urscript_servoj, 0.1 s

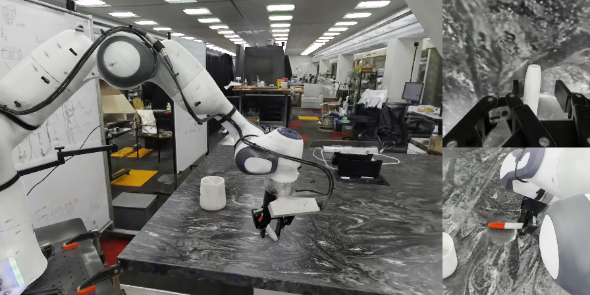R joints -13 49 -9 -91 26 135 -107, 651 -210 14, 5 19 -98, -92 39 3, 48. Camera 54 -767 514, 57 78 -27, 81 -59 0
servoj([-0.2345, 0.8512, -0.1536, -1.5798, 0.4549, 2.3647, -1.8713])
rq_move(115)

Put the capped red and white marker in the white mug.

servoj([-0.2301, 0.8513, -0.1550, -1.5878, 0.4583, 2.3964, -1.8710])
rq_move(114)
